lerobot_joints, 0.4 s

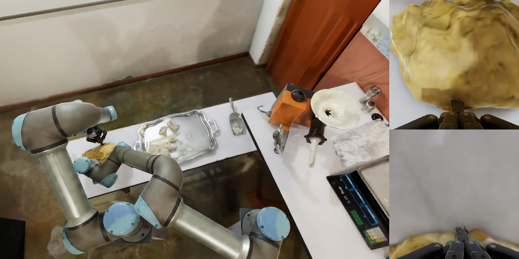R joints 155 -15 47 -134 -101 44, 307 557 25, 25 9 -96, -35 94 0, 0. L joints 112 -38 95 -128 -93 -4, 472 605 25, -28 -15 -95, -47 88 -1, 0. Camera -87 11 1283, 47 1 -88, 3 -100 0
{"right_j1.pos": 154.7, "right_j2.pos": -14.8, "right_j3.pos": 47.4, "right_j4.pos": -134.0, "right_j5.pos": -101.3, "right_j6.pos": 44.0, "right_grip.pos": 0, "left_j1.pos": 112.3, "left_j2.pos": -38.5, "left_j3.pos": 94.5, "left_j4.pos": -128.0, "left_j5.pos": -92.5, "left_j6.pos": -4.5, "left_grip.pos": 0}

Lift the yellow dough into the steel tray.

{"right_j1.pos": 154.4, "right_j2.pos": -15.1, "right_j3.pos": 47.2, "right_j4.pos": -133.6, "right_j5.pos": -101.4, "right_j6.pos": 43.9, "right_grip.pos": 0, "left_j1.pos": 112.3, "left_j2.pos": -39.5, "left_j3.pos": 95.3, "left_j4.pos": -127.5, "left_j5.pos": -92.5, "left_j6.pos": -4.4, "left_grip.pos": 0}
